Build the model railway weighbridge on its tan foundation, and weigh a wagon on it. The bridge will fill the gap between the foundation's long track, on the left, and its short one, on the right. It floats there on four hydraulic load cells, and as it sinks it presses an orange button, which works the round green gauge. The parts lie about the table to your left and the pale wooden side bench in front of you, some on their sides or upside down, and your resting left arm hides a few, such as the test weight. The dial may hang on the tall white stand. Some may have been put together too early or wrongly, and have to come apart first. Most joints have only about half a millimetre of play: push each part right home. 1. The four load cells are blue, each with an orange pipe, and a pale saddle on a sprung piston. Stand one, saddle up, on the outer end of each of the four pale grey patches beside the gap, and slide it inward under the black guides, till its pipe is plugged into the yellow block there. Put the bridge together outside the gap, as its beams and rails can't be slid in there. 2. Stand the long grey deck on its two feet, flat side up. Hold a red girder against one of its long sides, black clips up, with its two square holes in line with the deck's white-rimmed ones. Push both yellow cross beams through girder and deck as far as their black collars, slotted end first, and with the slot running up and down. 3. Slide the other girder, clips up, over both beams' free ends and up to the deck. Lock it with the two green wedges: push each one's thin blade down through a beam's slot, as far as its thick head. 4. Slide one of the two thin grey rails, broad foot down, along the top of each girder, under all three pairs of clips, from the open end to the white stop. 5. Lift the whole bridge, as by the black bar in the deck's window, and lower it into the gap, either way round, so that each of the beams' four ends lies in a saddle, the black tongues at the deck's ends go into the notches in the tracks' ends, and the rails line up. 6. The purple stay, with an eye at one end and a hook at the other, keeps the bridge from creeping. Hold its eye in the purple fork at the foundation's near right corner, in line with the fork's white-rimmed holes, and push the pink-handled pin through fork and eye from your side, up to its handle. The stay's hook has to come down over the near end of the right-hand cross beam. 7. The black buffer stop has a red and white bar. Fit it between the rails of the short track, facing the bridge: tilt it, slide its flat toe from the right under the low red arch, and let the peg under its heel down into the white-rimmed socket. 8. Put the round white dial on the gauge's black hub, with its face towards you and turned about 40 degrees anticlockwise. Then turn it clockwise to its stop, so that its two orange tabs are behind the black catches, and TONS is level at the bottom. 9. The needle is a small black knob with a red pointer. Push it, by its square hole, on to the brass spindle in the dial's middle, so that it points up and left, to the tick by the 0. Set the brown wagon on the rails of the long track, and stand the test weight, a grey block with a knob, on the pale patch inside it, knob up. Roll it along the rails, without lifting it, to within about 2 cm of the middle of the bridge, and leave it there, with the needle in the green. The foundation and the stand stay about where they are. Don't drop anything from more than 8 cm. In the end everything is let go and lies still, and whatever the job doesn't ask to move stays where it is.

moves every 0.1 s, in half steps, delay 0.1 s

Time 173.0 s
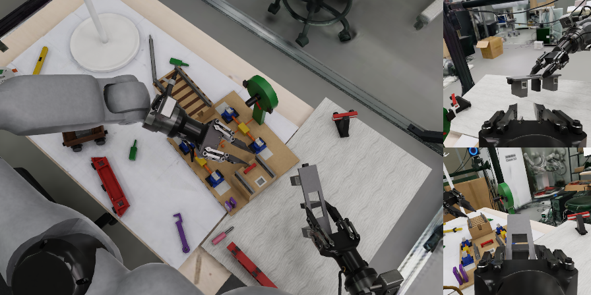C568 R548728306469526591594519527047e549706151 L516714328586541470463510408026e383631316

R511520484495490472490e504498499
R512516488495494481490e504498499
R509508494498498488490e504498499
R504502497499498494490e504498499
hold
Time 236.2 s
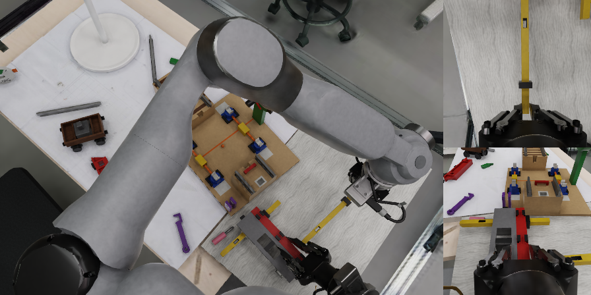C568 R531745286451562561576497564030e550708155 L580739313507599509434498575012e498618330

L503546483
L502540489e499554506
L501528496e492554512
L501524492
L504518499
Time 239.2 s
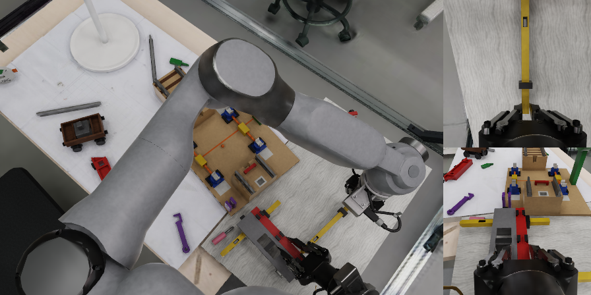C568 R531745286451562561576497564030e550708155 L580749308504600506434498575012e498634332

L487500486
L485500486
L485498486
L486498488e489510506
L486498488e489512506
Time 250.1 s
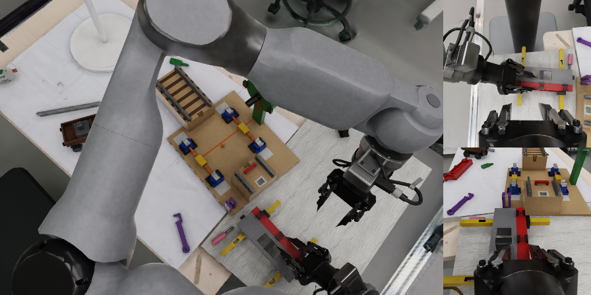C568 R531745286451562561576497564030e549708155 L550704290481594473426504567045e480603335

L464518551487466498500e417526534
L456522554485464496500e404530533
L449524555483460497500e393534528
L443528556483456497500e384538522
L436532555481454497500e376540513
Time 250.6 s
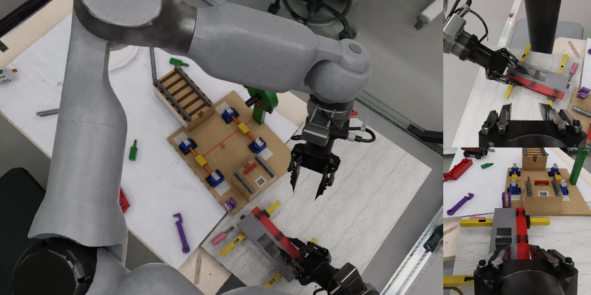C568 R531745286451562561576497564030e549708155 L541709304496590457409514538045e456610343

L428534553481452497500e368542502
L423536550481448497500e363544491
L419540546481446497500e358544476
L412542541481446497500e357544461
L407544536481444497500e357542445
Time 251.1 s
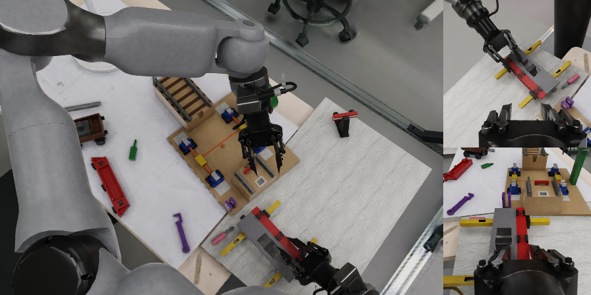C568 R531745286451562561576497564030e549708155 L523717318523581446403521491045e422621340

L404544531481442497500e360538430
L398544523481440497500e366534415
L397544515482440499500e374532402
L396544508482440499500e384528390
L397540503484440499500e396520378
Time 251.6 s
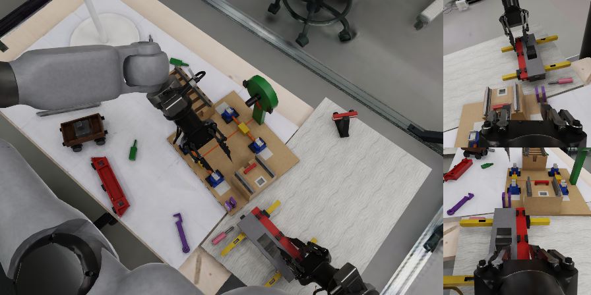C568 R531745286451562561576497564030e549708155 L499727327553571454423518439045e388630320

L394536500486440500500e406514368
L401534490488442500500e422512361
L402532486488444500500e435506359
L403530480488444500500e451502358
L407528477488446502500e464496358
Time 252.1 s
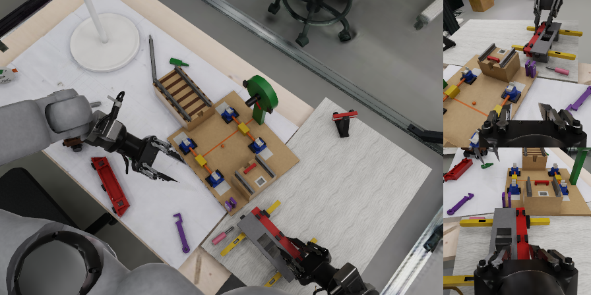C568 R531745286451562561576497564030e549708155 L472736327572567480465510407045e367633286

L412524472490448504500e478492362
L418520471492450503500e489488366
L421518467492452503500e501486372
L426516468492456503500e508486381
L432514469492460503500e514486392
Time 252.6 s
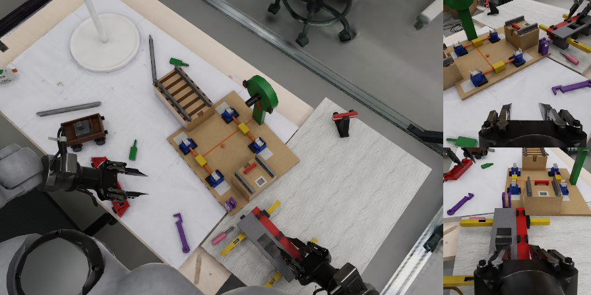C568 R531745286451562561576497564030e549708155 L450742322573568509511502401045e363631252

L440510472494462503500e520486403
L449508472496466503500e522484415
L455506473496472503500e524486427
L461506476496476503500e522488439
L468504481498482502500e519490454
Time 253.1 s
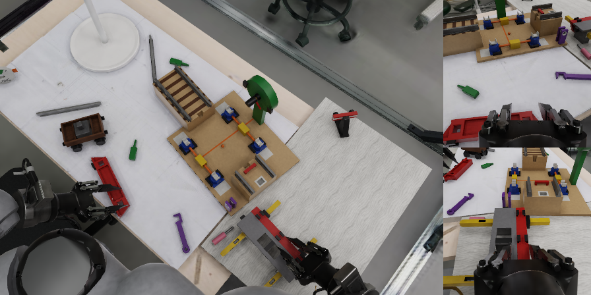C568 R531745286451562561576497564030e549708155 L436744316566570528540499408045e368628229

L477504486498488502500e515492467
L486502492498492502500e509496480
L495502495e505498491
hold
hold
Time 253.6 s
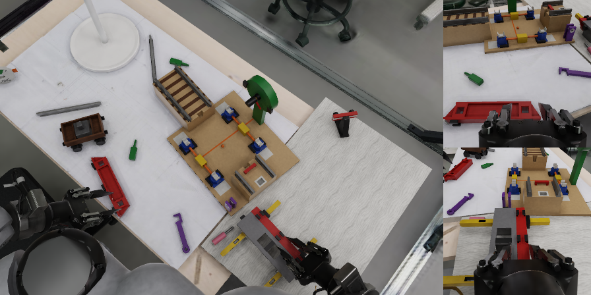C568 R531745286451562561576497564030e550708155 L432744314562571533547499412045e370627223

hold
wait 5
L502510502
L505520503
L507522505
L505518505e501528496
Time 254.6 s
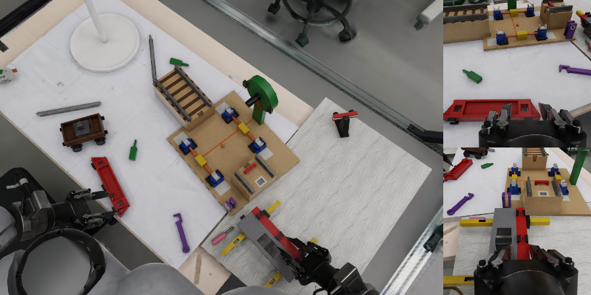C568 R531745286451562561576497564030e550708155 L432747313562571533548499412045e370628223

L503510504e504522489
L503506504
L505508503
L505512503
L505512503
